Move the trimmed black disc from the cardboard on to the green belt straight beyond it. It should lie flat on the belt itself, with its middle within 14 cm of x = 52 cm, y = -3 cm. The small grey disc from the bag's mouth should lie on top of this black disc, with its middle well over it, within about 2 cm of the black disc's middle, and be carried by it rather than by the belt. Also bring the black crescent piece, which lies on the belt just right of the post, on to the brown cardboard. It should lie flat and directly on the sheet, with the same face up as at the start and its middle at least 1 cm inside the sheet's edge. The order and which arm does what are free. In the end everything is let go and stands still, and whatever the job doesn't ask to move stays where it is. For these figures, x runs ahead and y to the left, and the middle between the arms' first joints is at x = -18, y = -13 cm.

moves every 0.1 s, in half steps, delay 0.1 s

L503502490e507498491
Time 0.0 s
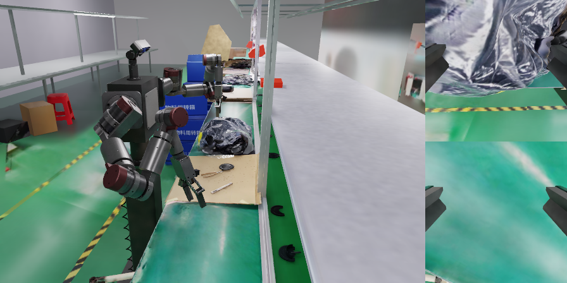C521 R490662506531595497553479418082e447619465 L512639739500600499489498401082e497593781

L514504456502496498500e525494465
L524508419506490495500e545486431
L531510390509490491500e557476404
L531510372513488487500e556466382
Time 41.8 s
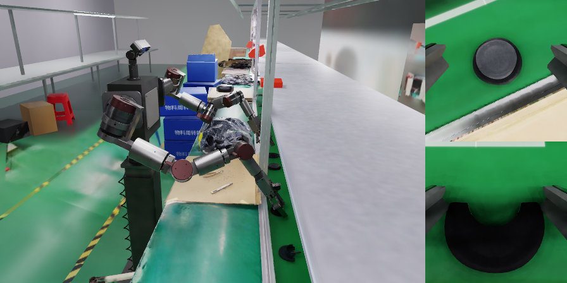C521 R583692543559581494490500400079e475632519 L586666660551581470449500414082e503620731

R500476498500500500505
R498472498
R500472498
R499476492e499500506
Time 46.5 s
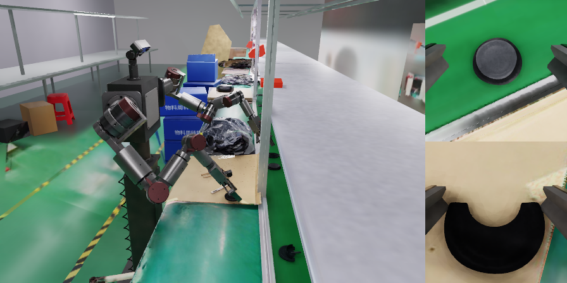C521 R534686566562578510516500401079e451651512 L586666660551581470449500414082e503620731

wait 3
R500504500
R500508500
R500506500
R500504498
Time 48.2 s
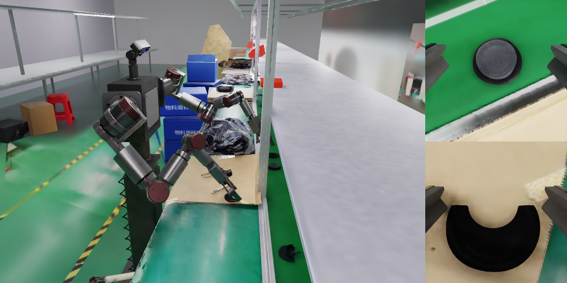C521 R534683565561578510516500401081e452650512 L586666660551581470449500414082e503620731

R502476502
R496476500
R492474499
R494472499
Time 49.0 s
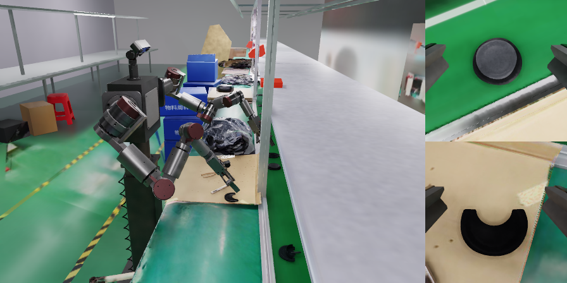C521 R531673565562578510516500401081e458647515 L586666660551581470449500414082e503620731

R494476501
R492474499
R492472499
R494478501
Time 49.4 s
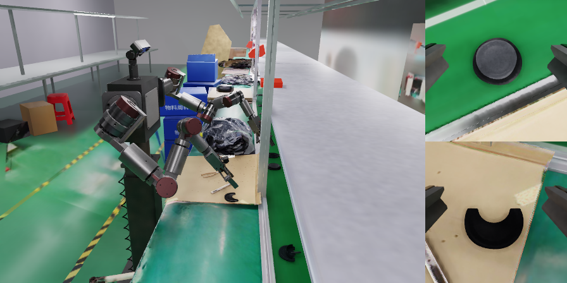C521 R530667565561578510516500401081e460645516 L586666660551581470449500414082e503620731

R498488502
R500496502
hold
hold
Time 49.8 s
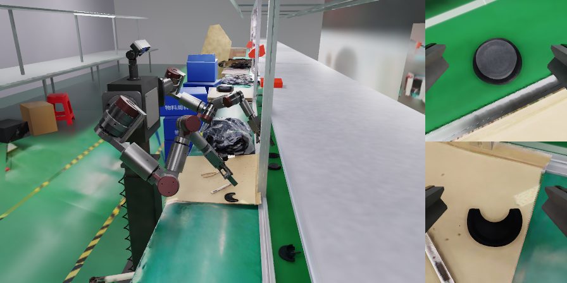C521 R529666565562578510516500401081e462645517 L586666660551581470449500414082e503620731

hold
hold
hold
hold
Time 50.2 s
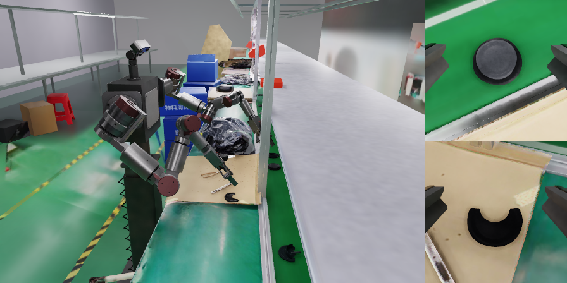C521 R529666565562578510516500401081e462645517 L586666660551581470449500414082e503620731

hold
hold
hold
hold
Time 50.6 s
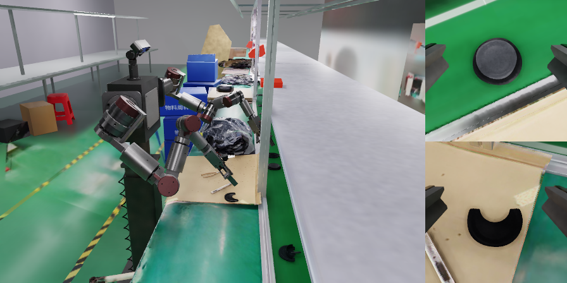C521 R529666565562578510516500401081e462645517 L586666660551581470449500414082e503620731

hold
hold
hold
hold
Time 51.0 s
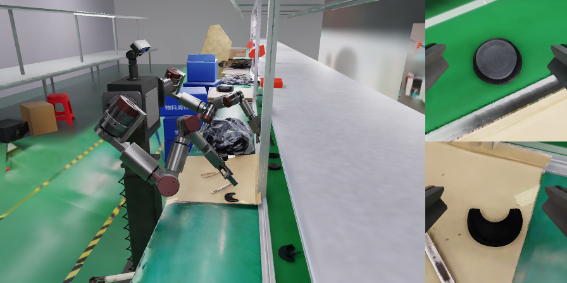C521 R529666565562578510516500401081e462645517 L586666660551581470449500414082e503620731

done
